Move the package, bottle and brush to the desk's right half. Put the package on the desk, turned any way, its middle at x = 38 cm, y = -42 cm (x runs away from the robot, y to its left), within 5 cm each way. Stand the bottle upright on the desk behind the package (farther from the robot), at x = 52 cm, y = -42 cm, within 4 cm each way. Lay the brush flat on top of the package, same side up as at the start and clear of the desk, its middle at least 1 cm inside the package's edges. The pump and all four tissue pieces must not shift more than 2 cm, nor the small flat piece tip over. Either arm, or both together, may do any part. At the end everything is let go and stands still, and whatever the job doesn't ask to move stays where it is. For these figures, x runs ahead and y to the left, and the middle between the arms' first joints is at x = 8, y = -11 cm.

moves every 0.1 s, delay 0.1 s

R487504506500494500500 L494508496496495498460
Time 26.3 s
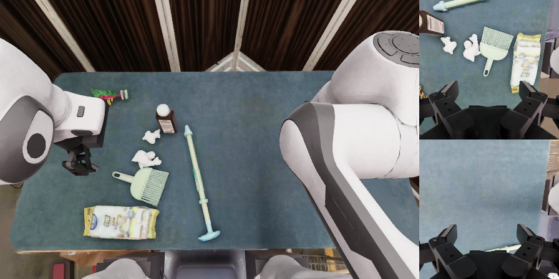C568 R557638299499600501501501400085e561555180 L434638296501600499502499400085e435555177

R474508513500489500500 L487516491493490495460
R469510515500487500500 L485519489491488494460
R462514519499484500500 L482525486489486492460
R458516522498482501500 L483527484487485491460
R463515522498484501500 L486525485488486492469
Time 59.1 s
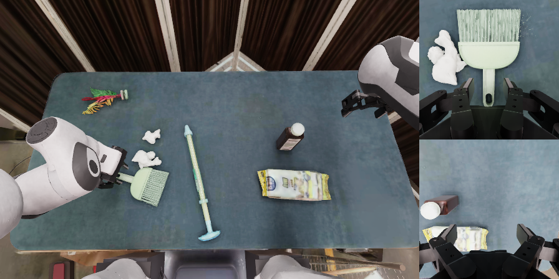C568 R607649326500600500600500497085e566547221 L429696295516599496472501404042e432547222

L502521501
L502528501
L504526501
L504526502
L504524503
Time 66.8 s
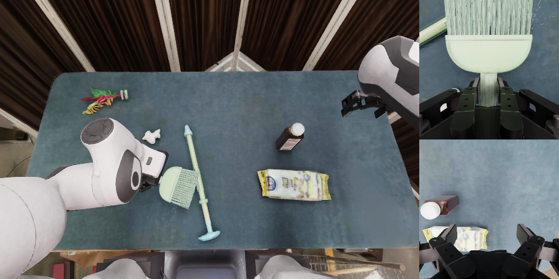C568 R607649326500600500600500497085e566547221 L462693291515599493472498404023e437547217

L547501507502498498490
L553502507502498498490
L545504507
L548506507
L549507507
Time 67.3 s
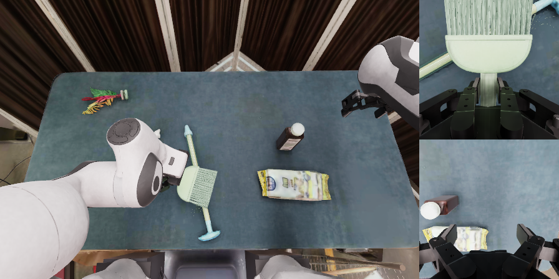C568 R607649326500600500600500497085e566547221 L474691291516599494473499404023e439547217

L555508507
L547508506
L550509506
L552509506
L557509506501498499490
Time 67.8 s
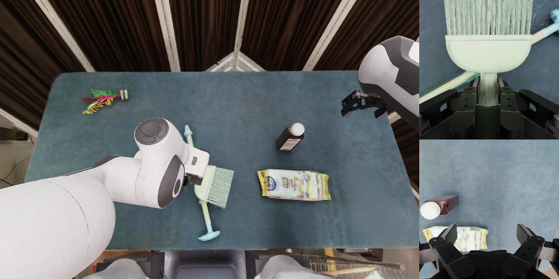C568 R607649326500600500600500497085e566547221 L489691292516599495473499404023e443548221

L549509505
L550510505
L551510505500499499490
L556510506
L549510505
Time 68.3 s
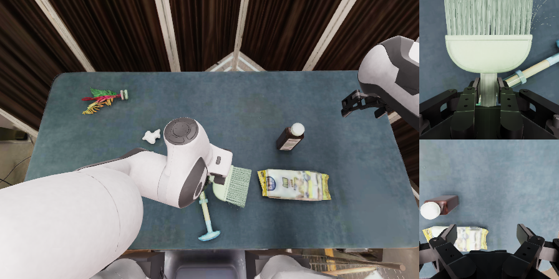C568 R607649326500600500600500497085e566547221 L503690292515599495475499403023e447549226

L551511504
L553511504
L558511504501499498490
L551511503
L553512502
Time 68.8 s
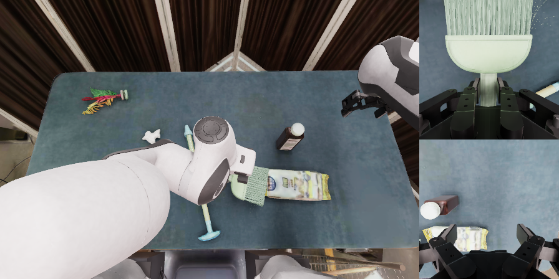C568 R607649326500600500600500497085e566547221 L519690292515599496475500403023e452551232

L555512502
L560512503
L552511502
L554512501499499498490
L555513501
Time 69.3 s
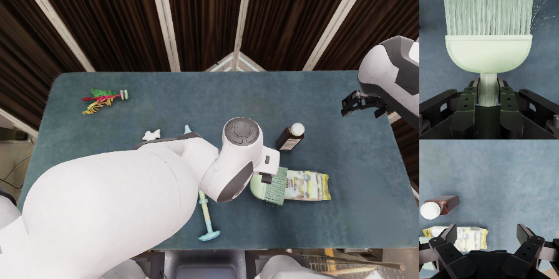C568 R607649326500600500600500497085e566547221 L534690293516599497476501403023e457554237

L559512501
L550512500
L551513500
L549514500
L548514500
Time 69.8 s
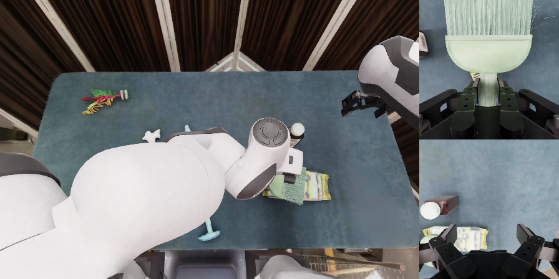C568 R607649326500600500600500497085e566547221 L549690293517599498476502403023e464558242

L546514500
L537514499
L529519499
L523523499
L519525499
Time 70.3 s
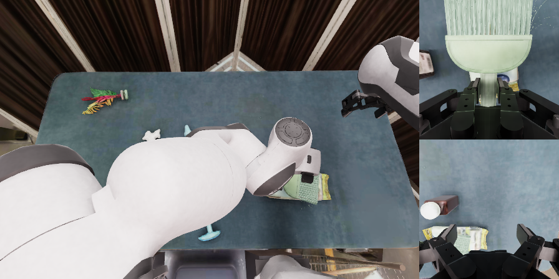C568 R607649326500600500600500497085e566547221 L558691293517598497477501403023e468561245

L517525499
L517523499
L518521498
L518520498
L517519498
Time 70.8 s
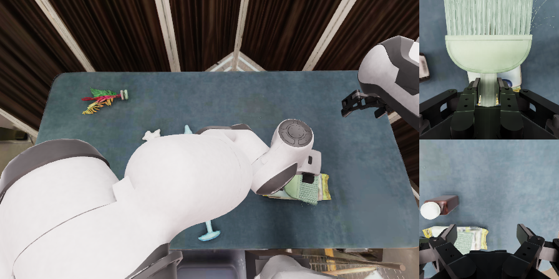C568 R607649326500600500600500497085e566547221 L560696293516599496476500403023e471564247

L517518498
L516516499
L515514499
L514513499
L513513499
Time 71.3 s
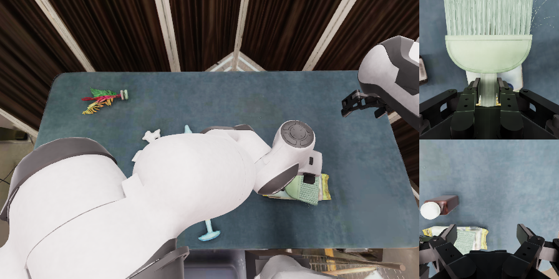C568 R607649326500600500600500497085e566547221 L561697293515599496476499403023e473565248

L513512498
L513512498
L513512498
L513512498
L513512498
L512511498
L509509499
L505505501
L502501502
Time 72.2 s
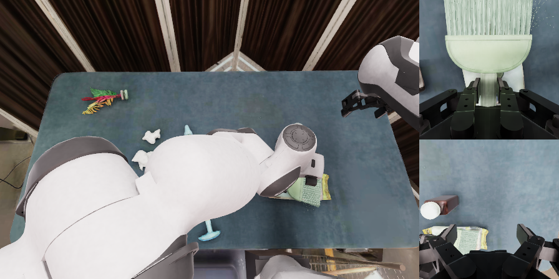C568 R607649326499600500600501497085e566547221 L564701293517598496476500403023e475567249

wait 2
L498499499
L498499499
L499499499
L499499499
L499499498
L499499498
L499499499
L499499499500499500528
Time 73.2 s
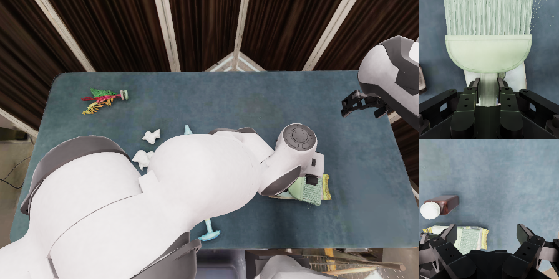C568 R607649326499600500600501497085e566547221 L564701293517598496476500403023e475568250

L499499498500499500528
L499499498500499500528
L499499498500500500519
L499499498500500500510
L498499498
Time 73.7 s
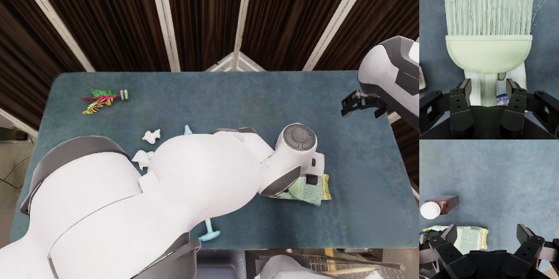C568 R607649326500600500600500497085e566547221 L565701293517598496477500403050e475567249

L498499498
L498499498
L498499498
L498499498
L498499498
L498499498
L498483498
L497467498
L490452495
L482441491
L472436485
L465436481498500502500
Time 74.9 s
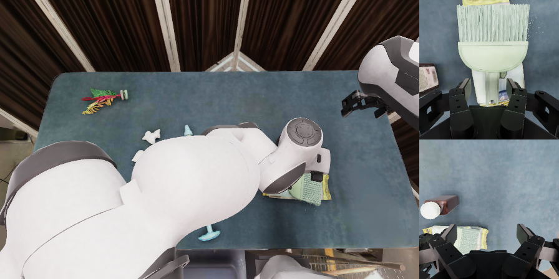C568 R607649326500600500600500497085e566547221 L564688294519598498478503403051e471563245

L469454483497501502500
L475472486497501502500
L482488489497502502500
L487498491497502502500
L490500492497502501500
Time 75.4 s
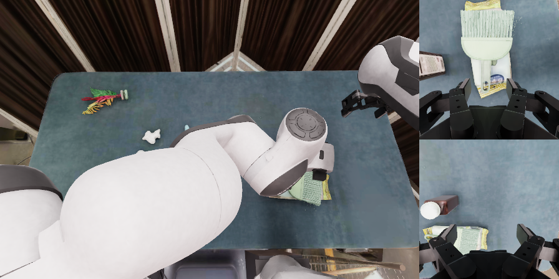C568 R607649326500600500600500497085e566547221 L559677292518598499479503402051e463556237

L492499493497502501500
L493498494497502501500
L494497494497502501500
L494497494497502501500
L494497494497502501500
L494497494497502501500
L494497494497502501500
L494496496
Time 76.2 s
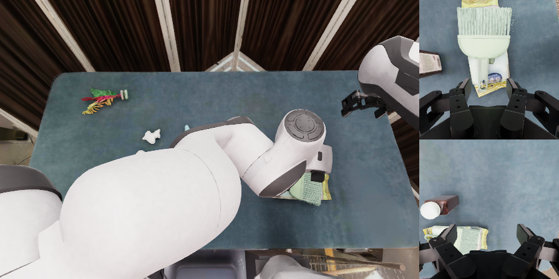C568 R607649326500600500600500497085e566547221 L558678291517598498479501402051e463556237

L495496497
L497496499
L498497498
L499498498
L499499498
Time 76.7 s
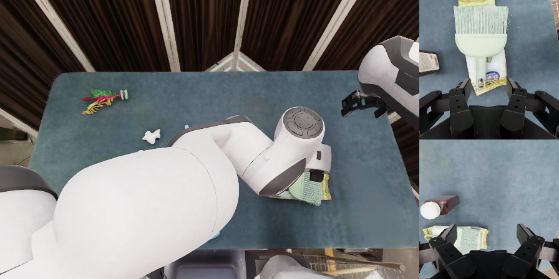C568 R607649326500600500600500497085e566547221 L557677290517599496477500403051e462555237

L498499499
L498499499
L498499499
L498499499
L498499499
L498499499
L499499499
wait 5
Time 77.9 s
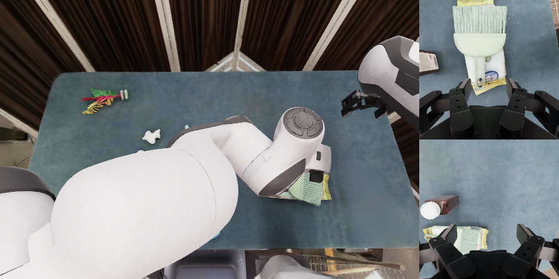C568 R607649326500600500600500497085e566547221 L557677290517599496477500403051e462555237

hold
hold
hold
hold
hold
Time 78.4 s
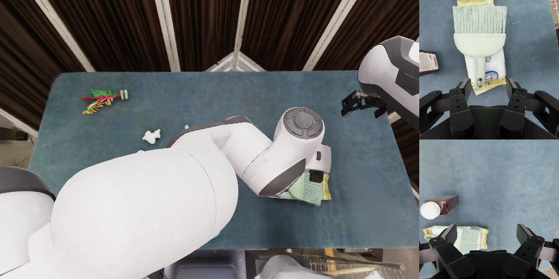C568 R607649326500600500600500497085e566547221 L557677290517599496477500403051e462555237

hold
hold
hold
hold
hold
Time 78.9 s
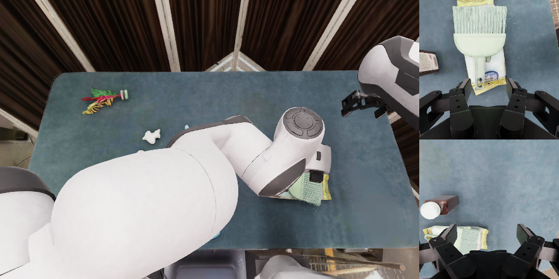C568 R607649326500600500600500497085e566547221 L557677290517599496477500403051e462555237

done
